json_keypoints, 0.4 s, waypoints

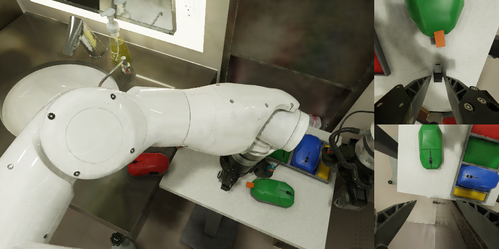R 376 -362 99, 0 1 -100, 99 -10 0, 75. L 405 -106 18, 6 20 -98, -96 27 -1, 30. Camera 85 -56 705, 56 8 -83, 15 -99 0
{"right": {"points": [376.4, -363.1, 219.2, 328.8, -357.6, 99.4, 423.3, -367.1, 99.1]}, "left": {"points": [397.5, -129.8, 135.5, 380.8, -99.5, 18.0, 428.7, -112.8, 18.2]}}

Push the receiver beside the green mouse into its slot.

{"right": {"points": [376.5, -362.9, 219.4, 329.1, -357.6, 99.5, 423.5, -367.0, 99.3]}, "left": {"points": [395.8, -133.4, 164.4, 377.8, -105.2, 46.5, 425.7, -118.6, 46.5]}}
